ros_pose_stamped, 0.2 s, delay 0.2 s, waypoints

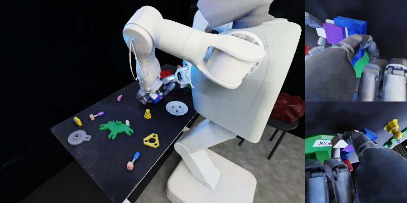R 395 -6 52, 13 37 -92, -98 17 -6, 17, tips -44 -81 199, -43 -107 199, -26 -75 100, -5 -78 93, 13 -85 83. L 410 93 38, -23 -37 -90, 80 46 -40, 0, tips -36 91 188, -38 97 189, -25 77 99, -4 79 94, 15 84 84. Camera -80 660 622, 51 -60 -62, -77 -64 0
right_pose: {position: {x: 0.3954, y: -0.0065, z: 0.0522}, orientation: {x: -0.634, y: 0.747, z: 0.103, w: 0.171}}
right_gripper: {position: 0.0171}
right_thumb: {thumb_x: -0.0441, thumb_y: -0.0813, thumb_z: 0.1986}
right_index: {index_x: -0.0430, index_y: -0.1074, index_z: 0.1990}
right_middle: {middle_x: -0.0256, middle_y: -0.0755, middle_z: 0.1002}
right_ring: {ring_x: -0.0046, ring_y: -0.0778, ring_z: 0.0934}
right_little: {little_x: 0.0134, little_y: -0.0846, little_z: 0.0833}
left_pose: {position: {x: 0.4104, y: 0.0934, z: 0.0378}, orientation: {x: -0.469, y: -0.854, z: 0.224, w: 0.014}}
left_gripper: {position: 0.0000}
left_thumb: {thumb_x: -0.0356, thumb_y: 0.0913, thumb_z: 0.1885}
left_index: {index_x: -0.0376, index_y: 0.0967, index_z: 0.1886}
left_middle: {middle_x: -0.0246, middle_y: 0.0766, middle_z: 0.0993}
left_ring: {ring_x: -0.0044, ring_y: 0.0787, ring_z: 0.0943}
left_little: {little_x: 0.0149, little_y: 0.0841, little_z: 0.0841}

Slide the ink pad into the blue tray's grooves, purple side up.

right_pose: {position: {x: 0.3970, y: 0.0015, z: 0.0519}, orientation: {x: -0.635, y: 0.746, z: 0.101, w: 0.171}}
right_gripper: {position: 0.0000}
right_thumb: {thumb_x: -0.0442, thumb_y: -0.0811, thumb_z: 0.1987}
right_middle: {middle_x: -0.0257, middle_y: -0.0755, middle_z: 0.1001}
right_little: {little_x: 0.0134, little_y: -0.0847, little_z: 0.0833}
left_pose: {position: {x: 0.4103, y: 0.0934, z: 0.0378}, orientation: {x: -0.465, y: -0.856, z: 0.225, w: 0.014}}
left_thumb: {thumb_x: -0.0359, thumb_y: 0.0907, thumb_z: 0.1889}
left_index: {index_x: -0.0377, index_y: 0.0971, index_z: 0.1888}
